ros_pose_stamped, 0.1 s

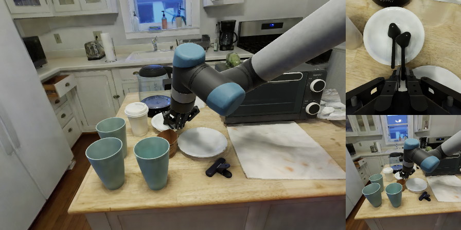R 736 112 64, 37 -16 -91, -40 -92 0, 8. Camera 302 466 409, 70 -53 -48, -63 -77 -6
pose: {position: {x: 0.7358, y: 0.1115, z: 0.0637}, orientation: {x: 0.958, y: -0.198, z: 0.203, w: 0.040}}
gripper: {position: 0.0083}

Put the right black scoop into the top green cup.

pose: {position: {x: 0.7355, y: 0.1118, z: 0.0798}, orientation: {x: 0.958, y: -0.198, z: 0.203, w: 0.040}}
gripper: {position: 0.0000}
